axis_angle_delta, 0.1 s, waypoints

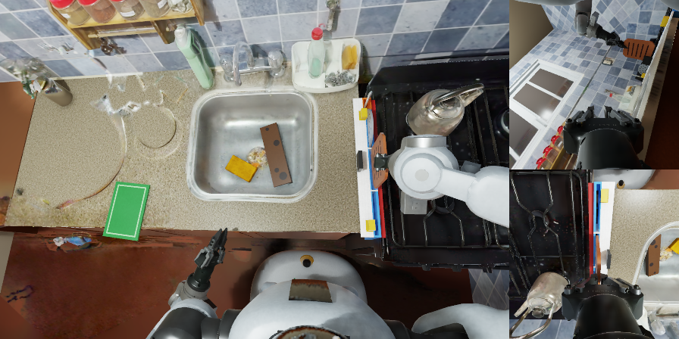R 397 -196 557, 36 0 -93, -1 100 0, 7. L 207 238 489, 79 -46 41, 18 -46 -87, 22. Camera 148 7 1363, 26 16 -95, 3 -99 -16

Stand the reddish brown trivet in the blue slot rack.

right position: 0.3 0.0 -0.9; rotation: 0.96 -0.12 -0.24 0.9; gripper: 0.1
left position: 0.0 -0.1 0.0; rotation: -0.24 -0.44 -0.87 0.3; gripper: 2.2
